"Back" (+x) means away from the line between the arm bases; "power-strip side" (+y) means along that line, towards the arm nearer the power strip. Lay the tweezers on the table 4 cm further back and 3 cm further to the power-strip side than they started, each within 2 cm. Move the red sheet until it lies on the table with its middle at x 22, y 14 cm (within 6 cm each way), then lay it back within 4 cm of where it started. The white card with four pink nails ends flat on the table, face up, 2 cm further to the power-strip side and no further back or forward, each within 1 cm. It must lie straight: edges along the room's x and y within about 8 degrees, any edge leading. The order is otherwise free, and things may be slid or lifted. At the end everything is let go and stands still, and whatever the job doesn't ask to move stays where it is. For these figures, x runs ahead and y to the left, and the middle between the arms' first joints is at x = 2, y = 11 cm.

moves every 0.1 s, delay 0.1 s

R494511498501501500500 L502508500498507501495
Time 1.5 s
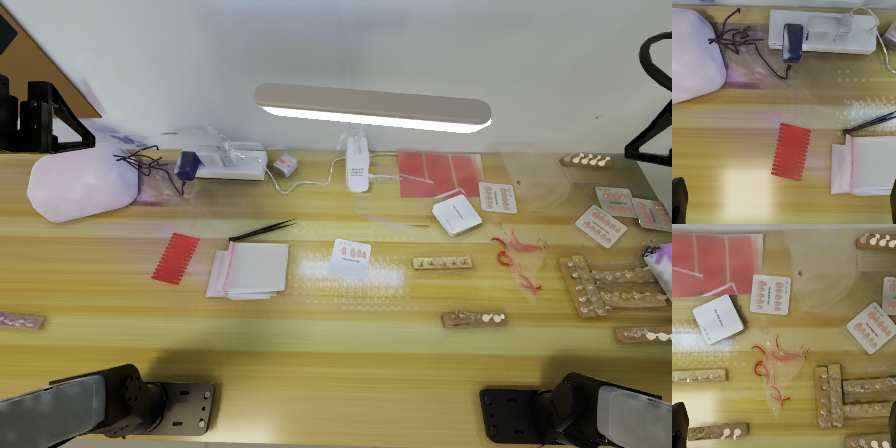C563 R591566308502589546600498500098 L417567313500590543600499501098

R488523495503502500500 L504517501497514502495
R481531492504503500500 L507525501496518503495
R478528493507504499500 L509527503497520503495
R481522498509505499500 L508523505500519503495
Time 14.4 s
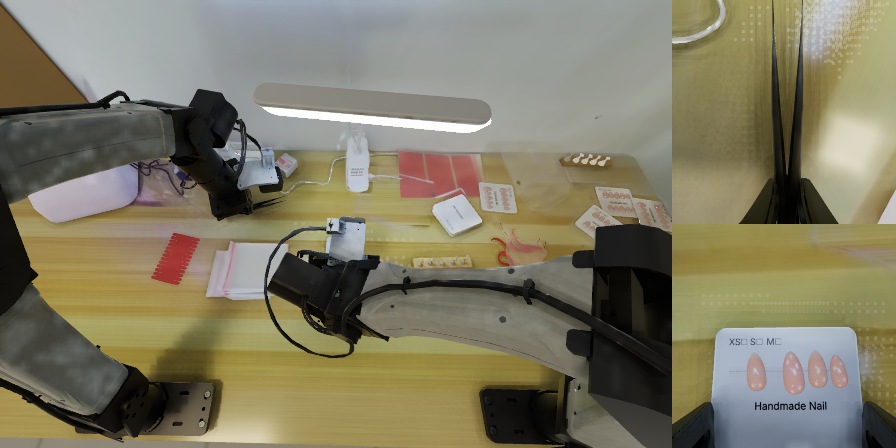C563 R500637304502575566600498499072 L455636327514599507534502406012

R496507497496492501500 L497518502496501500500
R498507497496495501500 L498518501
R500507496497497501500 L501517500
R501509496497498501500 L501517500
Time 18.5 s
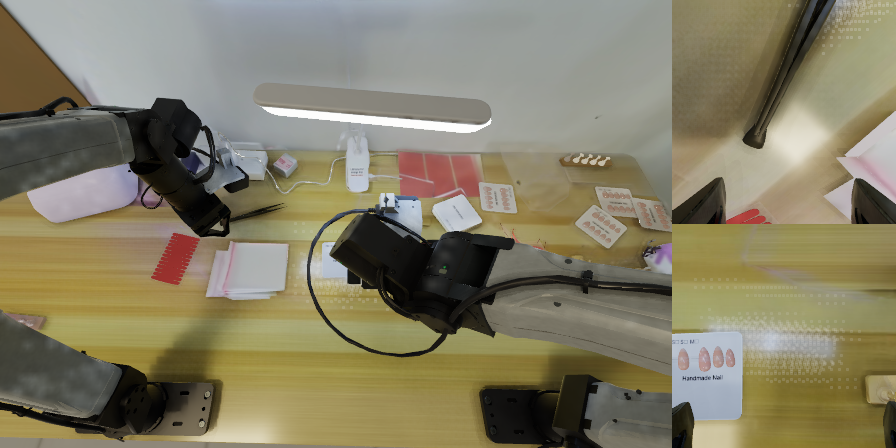C563 R522620300499582557600501502093 L439633317507600500575495434061

R536492493496498498500 L473490485500478504508
R533496493496498498500 L476491487500480504505
R536495494496498498500 L475491486500479505508
R535496494495497498500 L475492486500479505508
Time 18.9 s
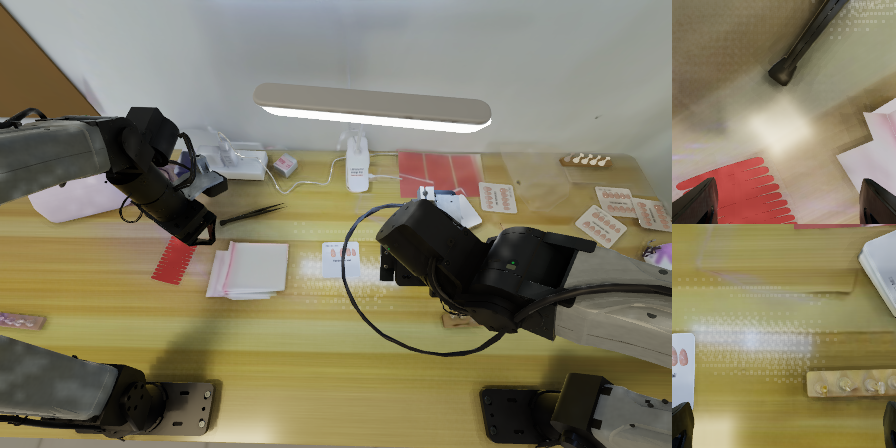C563 R532618300499583555600501501093 L433632313504600499586496449072

R532497494495497498500 L476493486500481504500
R528498494496496498500 L477493487500481504508
R523500494496496498500 L480493490500482504508
R522501493496496498500 L482493490500484504505
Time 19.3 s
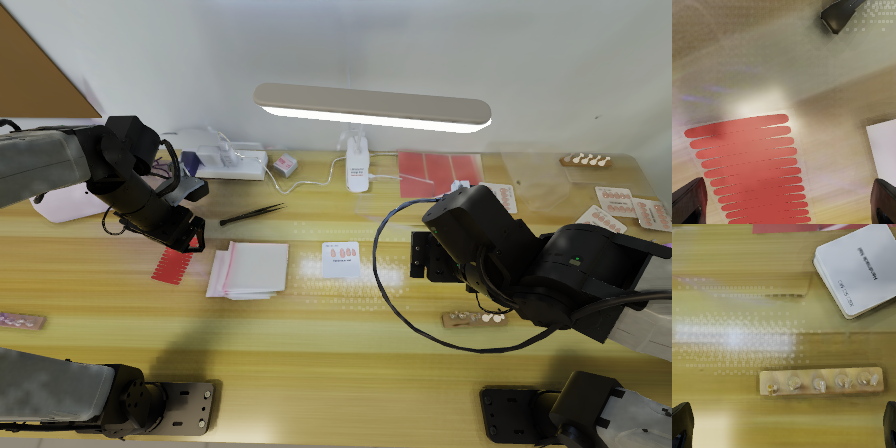C563 R543616300499584553600500501093 L426633309503600497594496465083

R519500495496497499500 L484493492500486504500
R511500495497496499500 L488492494501489504500
R508501495497497500500 L490492495502492503500
R507501495497497500500 L491492495502495503500
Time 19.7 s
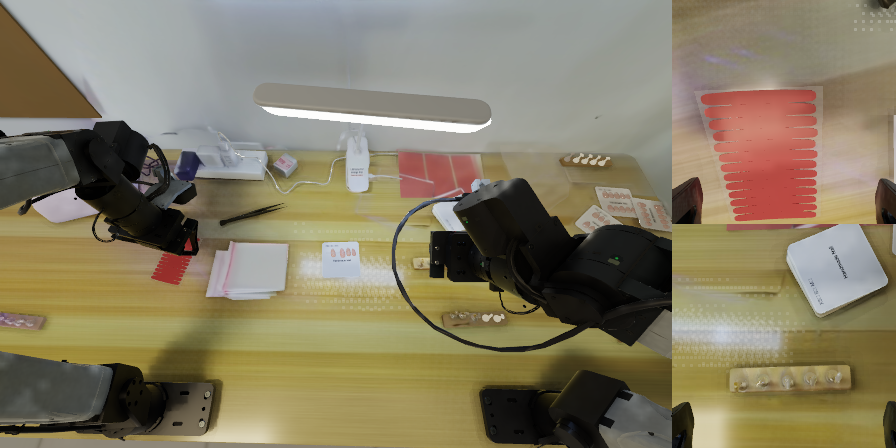C563 R548616300499585552600499502093 L423633307502600496597497475083

R509501495497498500500 L490493496502496503500
R508500496497498500500 L490493497502497503500
R508501496497498500500 L490493497502497503500
R508501496497498500500 L490493497502497503500
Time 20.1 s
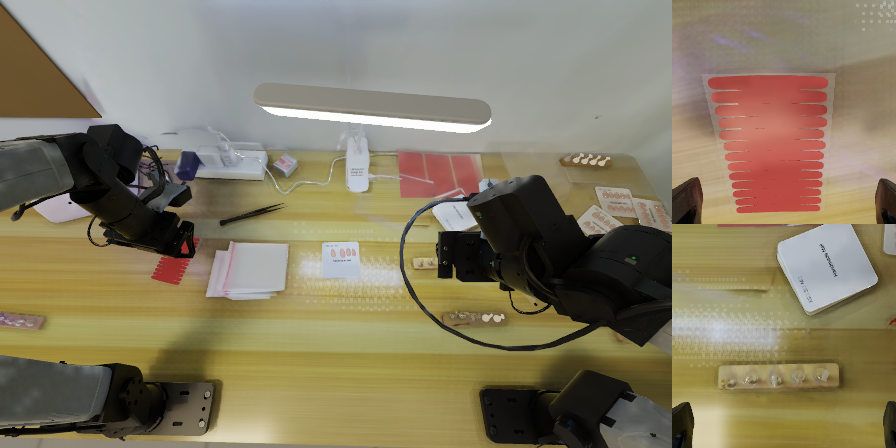C563 R551616300499586551600500502093 L422634305502600495598497478084

R505501495497498500500 L492492499503498503500
R501500495498498500500 L494492500503499503500
R499501496 L495492501503500503500
R499500496 L495492501503500503500
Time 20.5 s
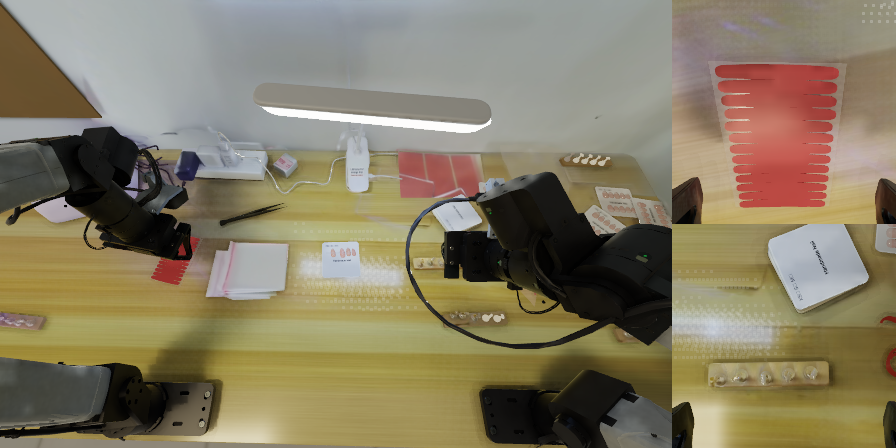C563 R553616299500586550600499502093 L421634305502600495598497479084

R499500497 L495492501503499503500
R499500497 L496493501502499502500
R499500497 L497496500
R499500498
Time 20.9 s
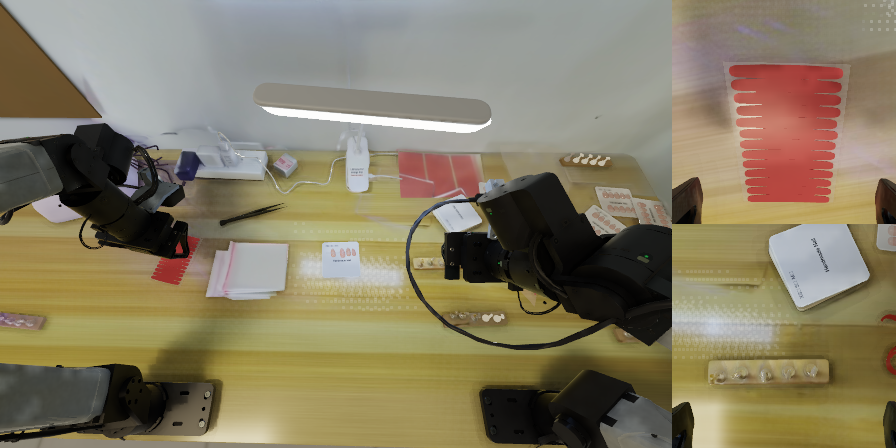C563 R553616299499587550600499503093 L420632305500600498598500480084

hold
hold
hold
hold
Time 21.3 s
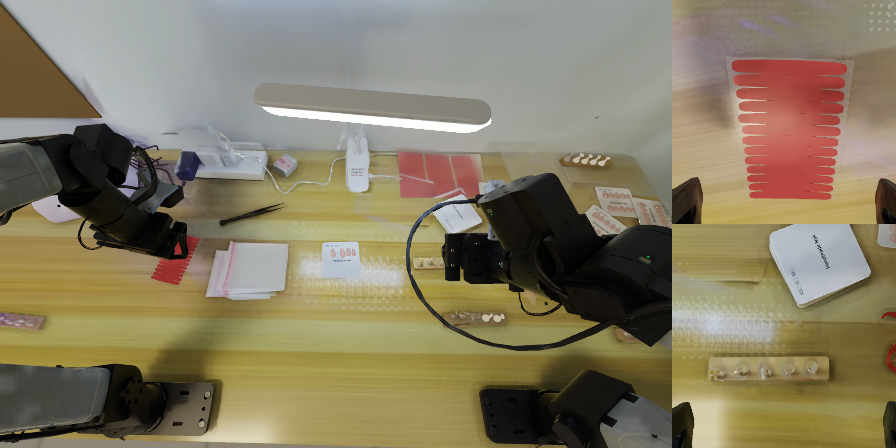C563 R553616298499587549600499503093 L420632305500600497598500480084

L500499502
L500499502
L501509502
L502518502
L502525501
L502531499
L502528500
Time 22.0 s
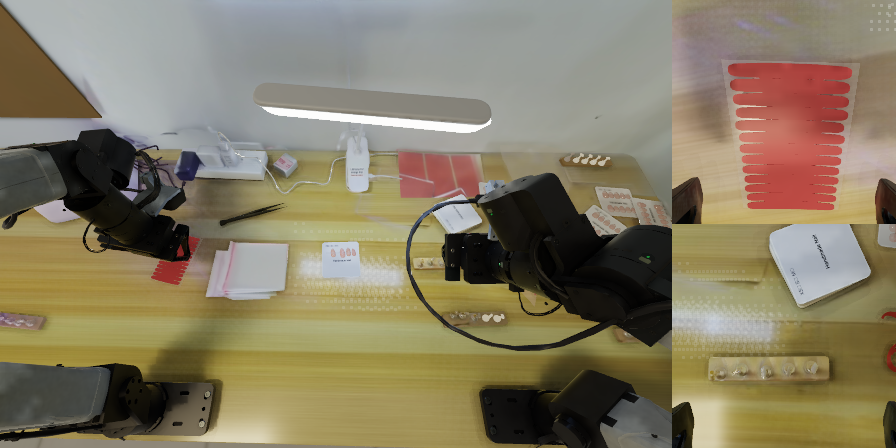C563 R553616298499587549600499503093 L420637304500600496598500480084

L502523502
L502517503
L502515502
L502512500
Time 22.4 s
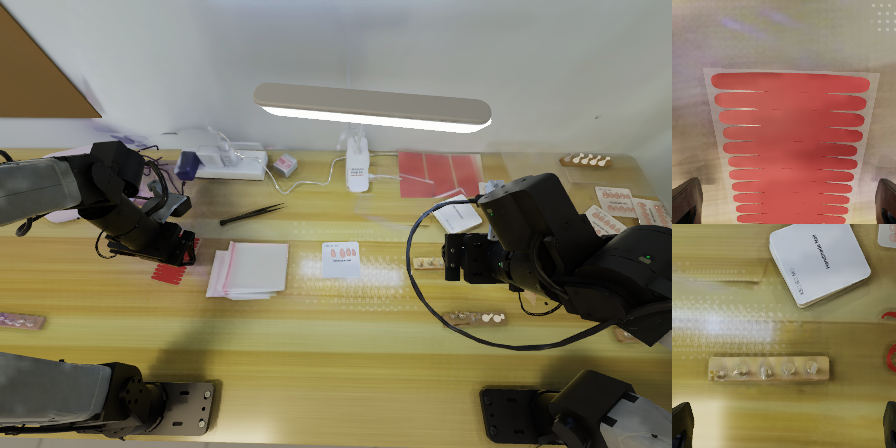C563 R553616298499587549600499503093 L419640305499600497598500480084

L502511498
L503510497499501500495
L503509496498501500495
L503509496498500500494
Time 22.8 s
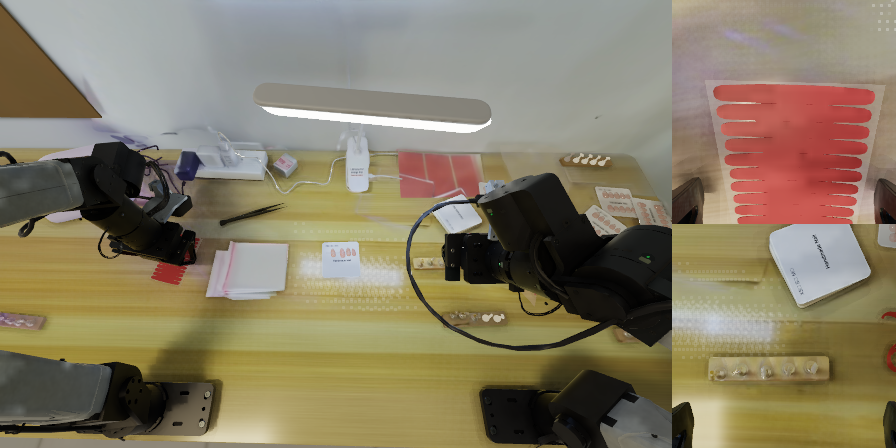C563 R553616298499587549600499503093 L419641305499600498598500480080

L502508496498500500494
L502507496498500500494
L501505497499500500494
L502505497499500499494
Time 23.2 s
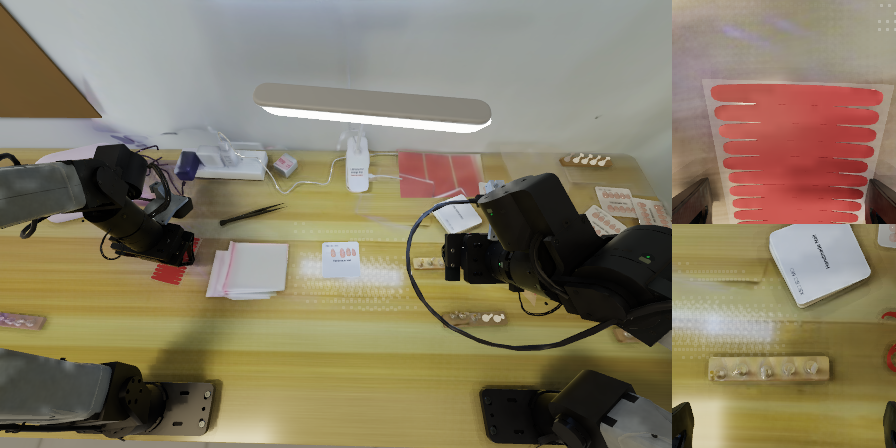C563 R553616298499587549600499503093 L419642305499600498598501480071

L502504497499500499494
L502504497498500499494
L501504497498500500494
L501504497498500500494
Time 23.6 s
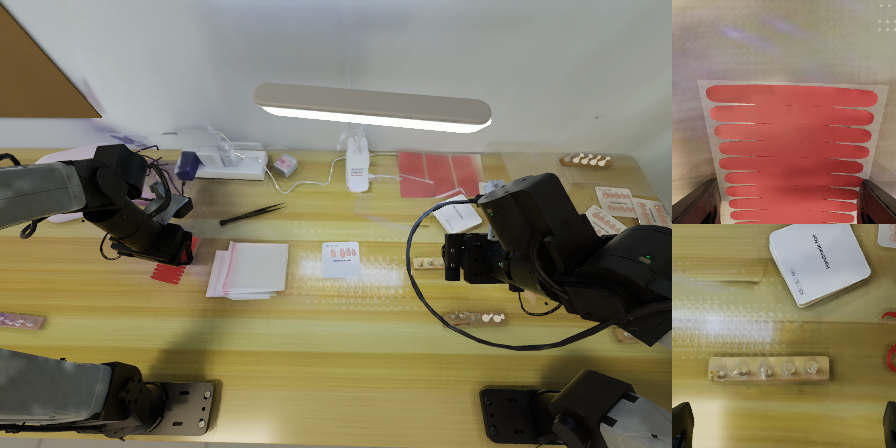C563 R553616298499587549600499503093 L419642305499600498598501480064

L501504496498500500494
L501504496498500500494
L501504496498500499494
L501504496498500499495
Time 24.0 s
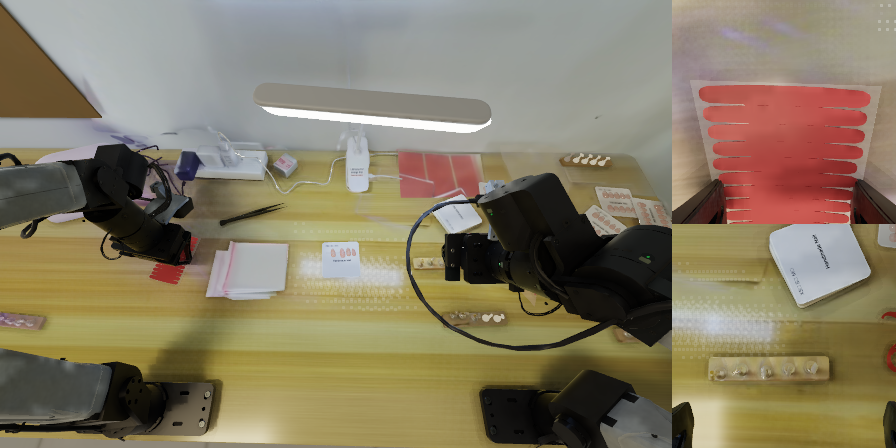C563 R553616298499587549600499503093 L419642305499600498598501480060

L501504496498500499495
L501496496498500500507
L501488496
L500482497
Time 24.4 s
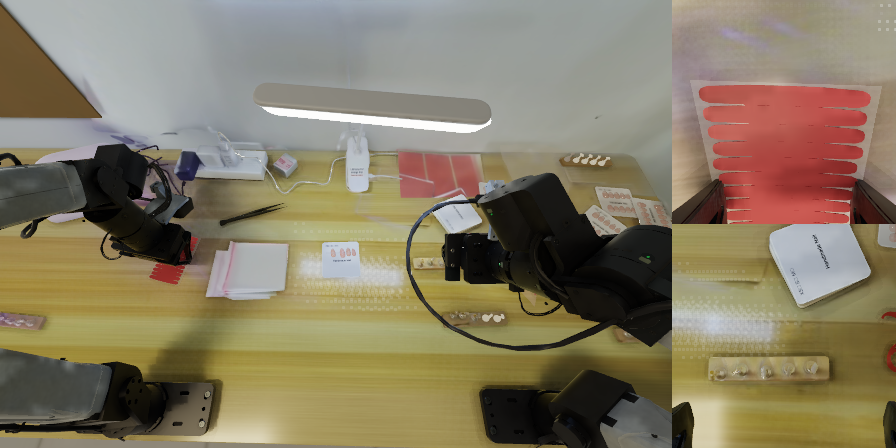C563 R553616298499587549600499503093 L419642305499600498598501480060

L501476498
L500477501
L500479505503500500500
L500482507504500500500
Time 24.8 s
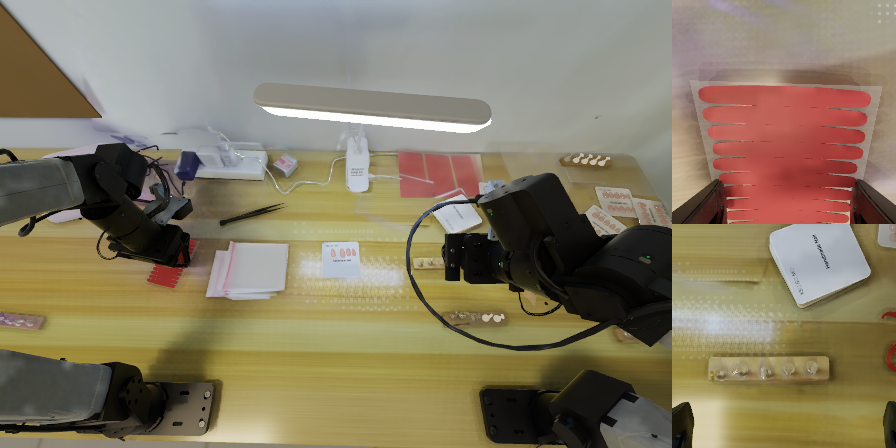C563 R553616298499587549600499503093 L420640303499600493598499480060

L500484508504500500500
L499484509505500500500
L499484509505500500500
L499486509505500500500
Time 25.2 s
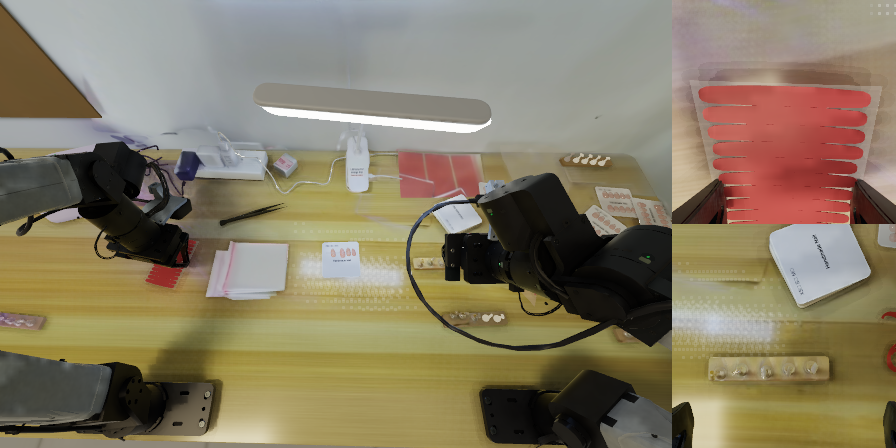C563 R553616298499587549600499503093 L420638304499600495598500480060

L499491505
L500497501
hold
hold
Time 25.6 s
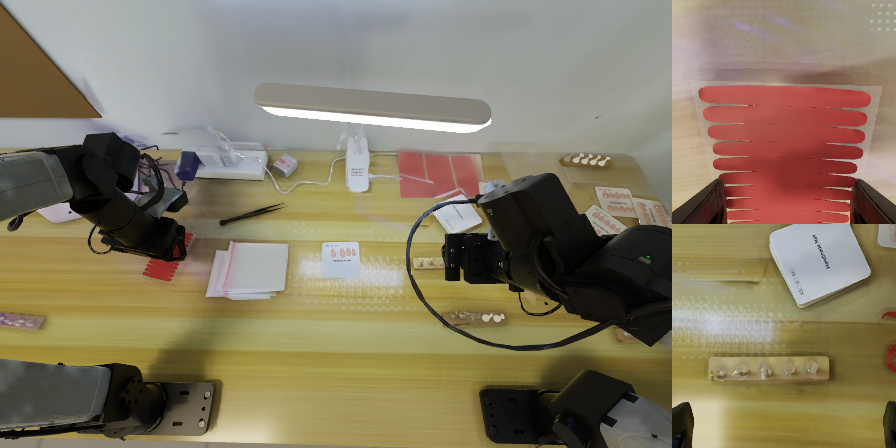C563 R553616298499587549600499503093 L420636305499600497598501480060

hold
hold
L509499491
L518497481
L528497472
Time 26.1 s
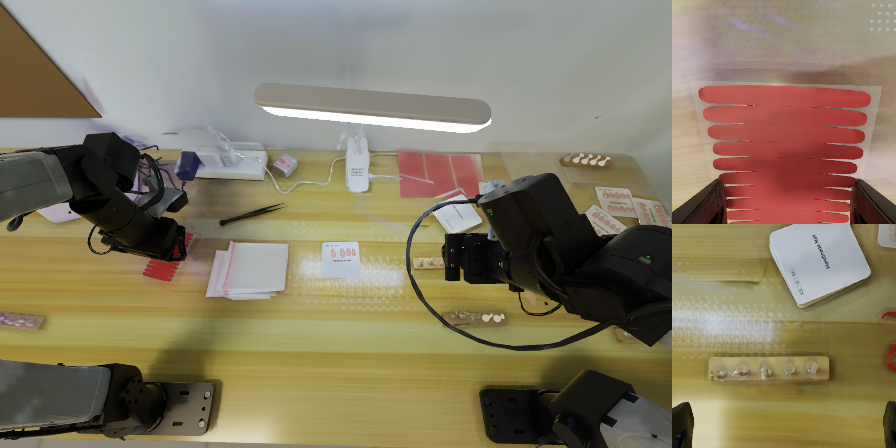C563 R553616298499587549600499503093 L423634303499600499598501479060

L533498466
L530501468497498500500
L531502470496496500500
L533503471496495500500
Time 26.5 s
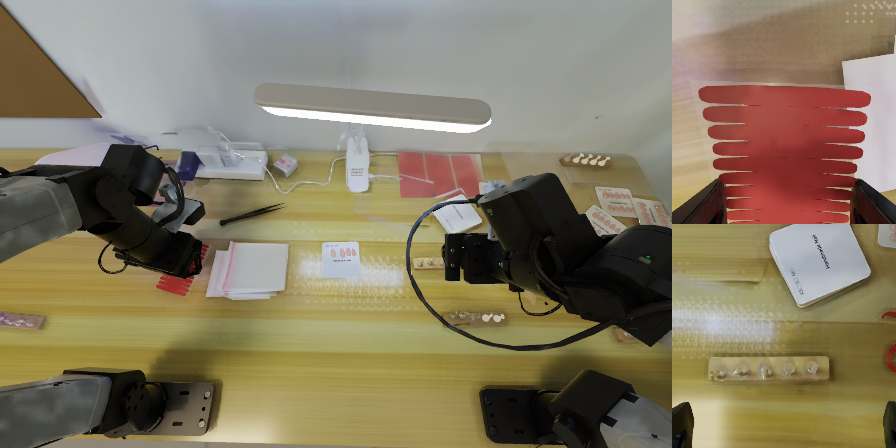C563 R553616298499587549600499503093 L432632296499600500597501476060

L535503471496495500500
L536504472497495500500
L536505474497494500500
L536505476497493501500
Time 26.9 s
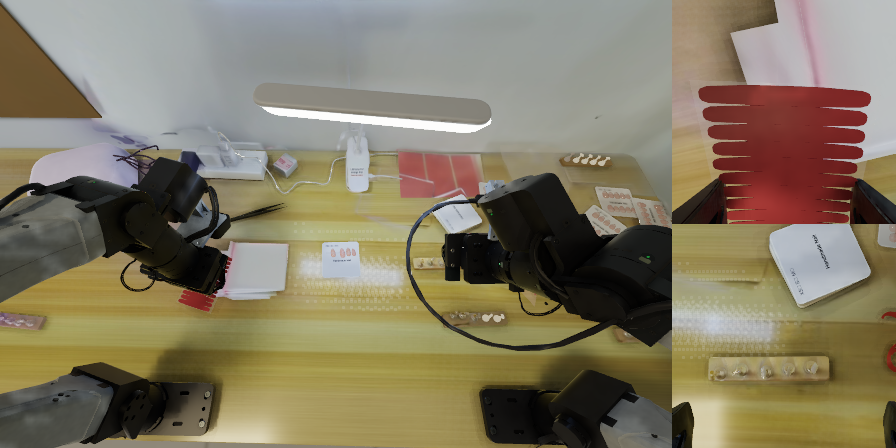C563 R553616298499587549600499503093 L446632289499600500596501473060

L536506479497492501500
L536507481497492501500
L537507484497492501500
L540507489498493501500
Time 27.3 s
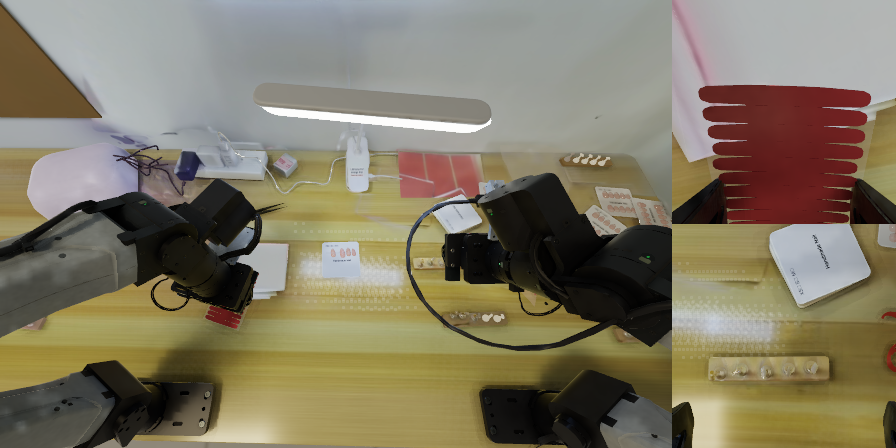C563 R553616298499587549600499503093 L458633282498600497597501474060

L543506494500493500500
L543507495500493500500
L543509497501493500500
L542509498501494500500
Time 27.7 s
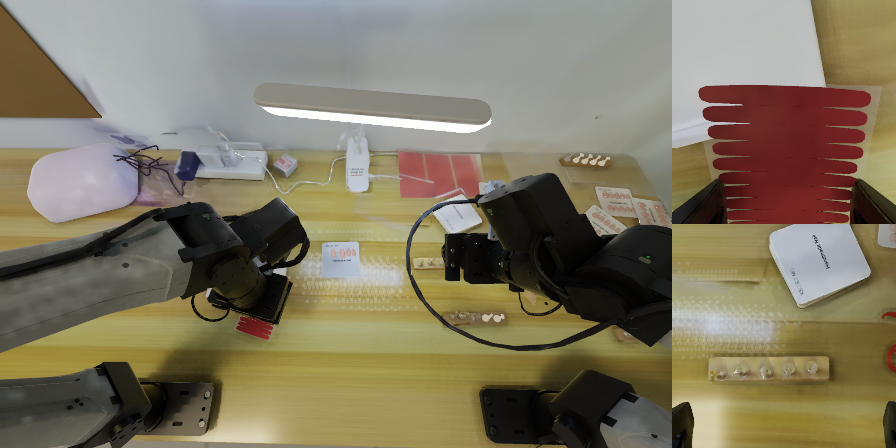C563 R553616298499587549600499503093 L474634279499600497597501475060

L537510499500494500500
L531509500500495500500
L525509501500495500500
L521509500500497501500
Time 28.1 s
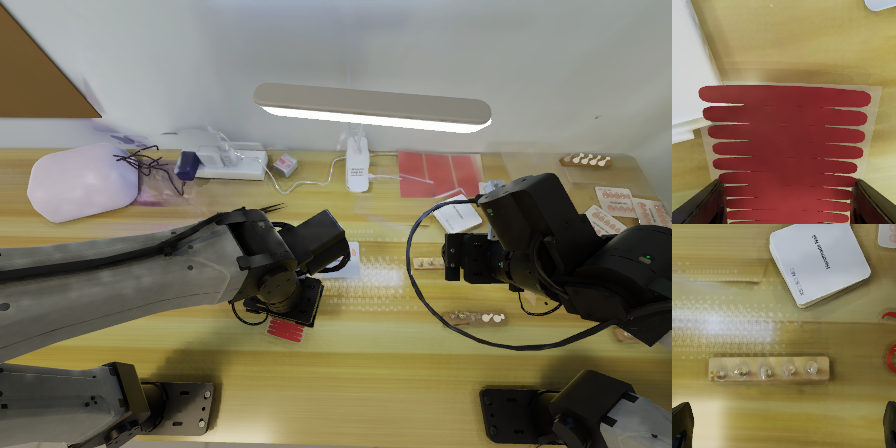C563 R553616298499587549600499503093 L484636279499600497597500478060

L515509500
L508512501
L503514501
L501515501
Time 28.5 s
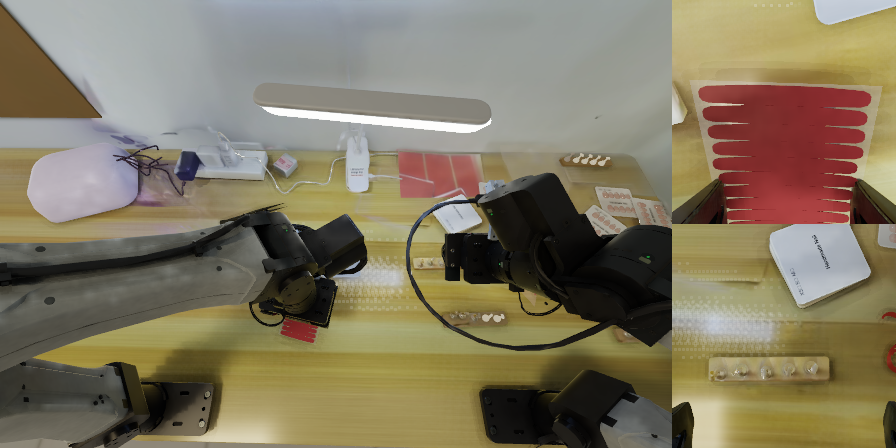C563 R553616298499587549600499503093 L487637279500600497598500478060

L499517500
L498518499
L496517498
L494517497499499503500
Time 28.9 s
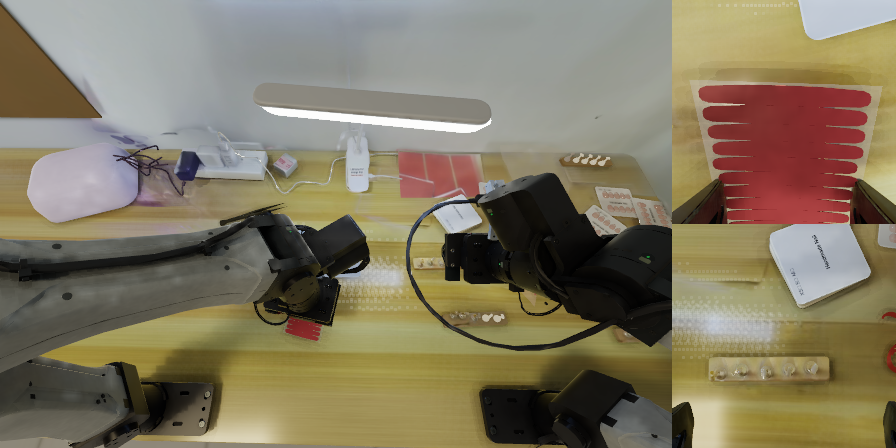C563 R553616298499587549600499503093 L488638280501600498598499479060

L494517497499499503500
L494516496499499503525
L494514497499499503525
L494512496499499503514
